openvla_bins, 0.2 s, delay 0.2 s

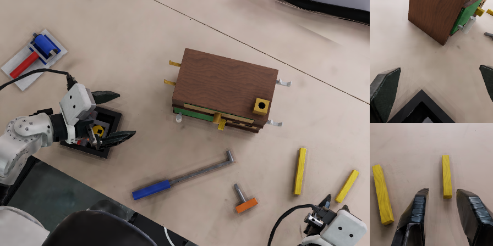R 274 151 781, 47 -62 63, 83 55 -9, 31. L -119 -16 798, 87 -20 44, 40 81 -43, 82. Camera 832, 0 -19 -98

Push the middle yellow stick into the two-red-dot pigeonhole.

128 128 128 128 128 128 97 128 128 128 128 128 128 255
